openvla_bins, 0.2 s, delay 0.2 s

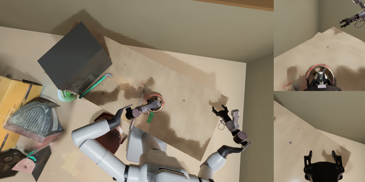R 649 132 1075, -17 -72 67, 97 -22 0, 71. L 145 93 1042, 69 -22 69, 40 91 -12, 11. Camera 1224, 0 -12 -99

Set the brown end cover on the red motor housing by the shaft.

128 128 128 128 128 128 255 128 129 128 128 128 128 0
